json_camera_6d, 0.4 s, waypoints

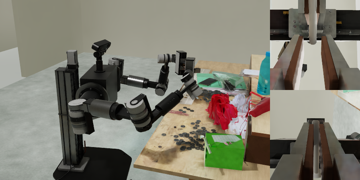R 333 -133 1802, 27 -25 93, -2 96 27, 4. L 305 -139 1820, 14 26 -95, 3 -96 -26, 13. Base. Head -18 22. Camera 802, 0 -94 -34
{"right": {"position": [0.333, -0.133, 1.802], "rotation": [0.962, 0.091, -0.258, -0.020, 0.964, 0.266], "gripper": 0.004}, "left": {"position": [0.305, -0.139, 1.820], "rotation": [0.990, -0.009, 0.142, 0.029, -0.965, -0.262], "gripper": 0.013}, "base": [0.000, 0.000, 0.000], "head": [-0.313, 0.383]}

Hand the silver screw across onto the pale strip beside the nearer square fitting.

{"right": {"position": [0.333, -0.133, 1.802], "rotation": [0.961, 0.087, -0.262, -0.017, 0.966, 0.257], "gripper": 0.000}, "left": {"position": [0.304, -0.138, 1.816], "rotation": [0.990, -0.020, 0.140, 0.019, -0.962, -0.273], "gripper": 0.013}, "base": [0.000, 0.000, 0.000], "head": [-0.310, 0.383]}
